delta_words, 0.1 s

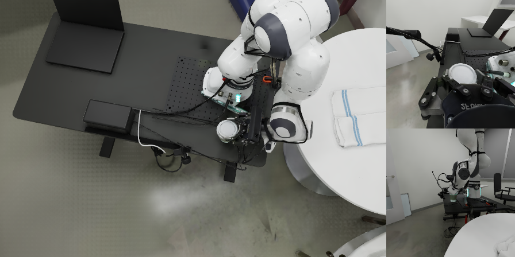R 131 1277 390, -85 50 16, 19 0 98, 80. Camera 1391, -1 96 29, 100 1 0

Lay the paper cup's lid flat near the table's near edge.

R right 5 up 7 near 1 tipaway 0 close 29
